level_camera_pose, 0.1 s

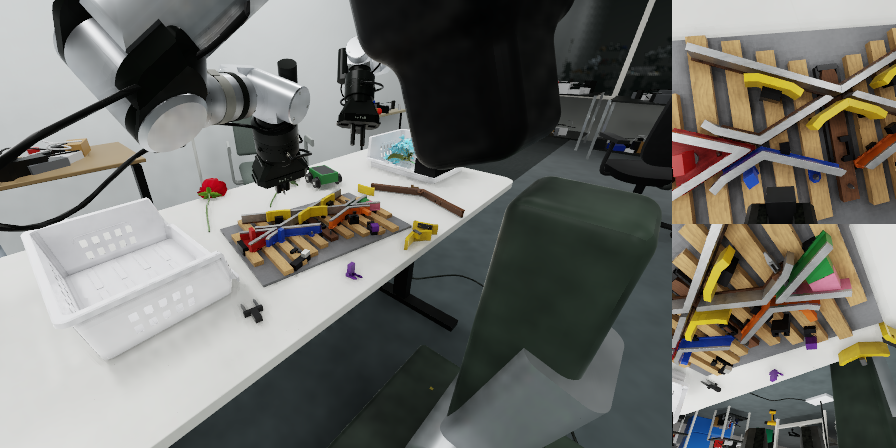R 62 225 916, -4 86 -51, 99 8 6, 20. L -129 278 698, -7 89 45, 89 -15 43, 13. Camera 447, 0 48 88, 100 0 0
R516556479496586449599508506020 L468569425493589545589485543013

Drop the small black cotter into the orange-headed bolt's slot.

R515555480495585448600508504019 L471569427495588547591485539000
